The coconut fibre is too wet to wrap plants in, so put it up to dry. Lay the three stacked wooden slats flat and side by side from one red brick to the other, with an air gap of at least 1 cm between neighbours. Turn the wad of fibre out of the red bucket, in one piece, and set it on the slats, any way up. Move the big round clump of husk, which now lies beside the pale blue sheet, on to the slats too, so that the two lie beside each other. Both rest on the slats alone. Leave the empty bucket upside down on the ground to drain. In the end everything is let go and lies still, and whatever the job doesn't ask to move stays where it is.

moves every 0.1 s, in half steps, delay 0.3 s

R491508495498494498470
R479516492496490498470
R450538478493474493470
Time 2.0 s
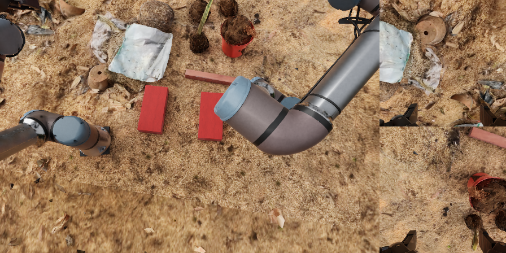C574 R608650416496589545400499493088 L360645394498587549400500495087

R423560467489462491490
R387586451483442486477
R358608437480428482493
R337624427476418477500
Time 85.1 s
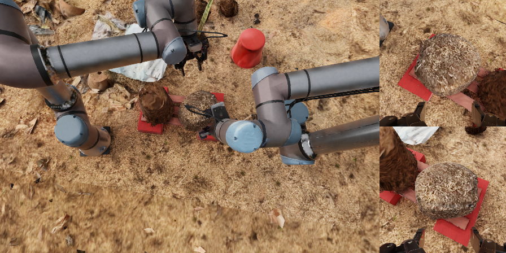C574 R518695306483593534593504535068 L499695363509592463407495463068

hold
hold
hold
hold
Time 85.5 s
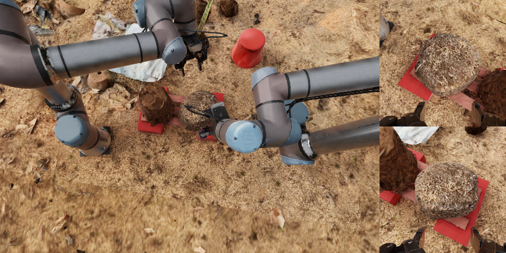C574 R518695306483593534593504535068 L499695363509592463407495463068

hold
hold
hold
hold
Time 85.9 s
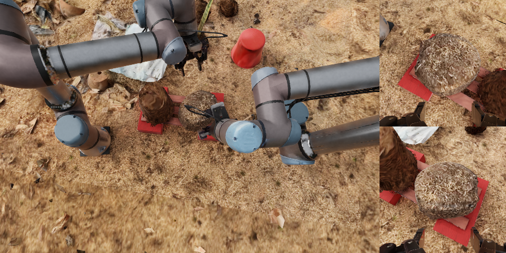C574 R518695306483593534593504535068 L499695363509592463407495463068

done
